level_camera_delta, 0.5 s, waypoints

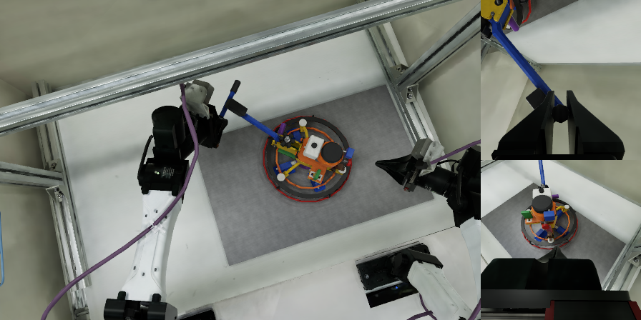R 348 794 143, -80 36 48, 52 2 86, 0. L -48 761 244, 51 47 72, -86 32 40, 16. Camera 956, 0 98 19, 100 0 0

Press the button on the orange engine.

R477506492508483508500 L492496503502496503485
